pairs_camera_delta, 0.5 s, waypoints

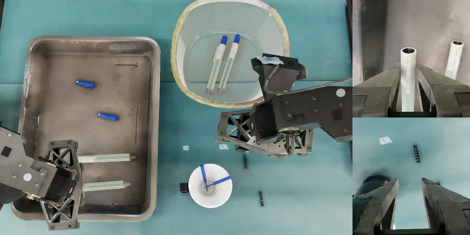R 142 51 706, -1 25 97, 99 17 -3, 24. L -195 137 742, -2 24 97, -8 -97 24, 14. Camera 812, 0 -26 -97

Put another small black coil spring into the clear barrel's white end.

R: position x=+7 y=+17 z=+43 rotation rx=-0.6 ry=+2.0 rz=+3.5 grip=+1 | L: position x=+5 y=-4 z=-20 rotation rx=-0.5 ry=+1.2 rz=-0.3 grip=-14
